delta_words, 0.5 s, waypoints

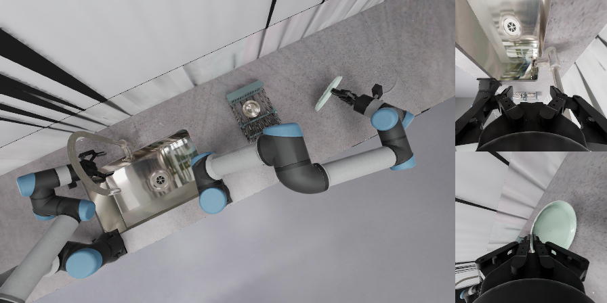R 478 976 354, -63 51 59, 58 81 -9, 6. L -536 998 37, 64 70 30, -43 0 90, 85. Camera 1422, -1 100 9, 100 1 0

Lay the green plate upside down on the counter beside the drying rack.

R left 55 down 47 away 2 tipaway 10 cw 10 tipleft 34 close 6 L right 0 open 1
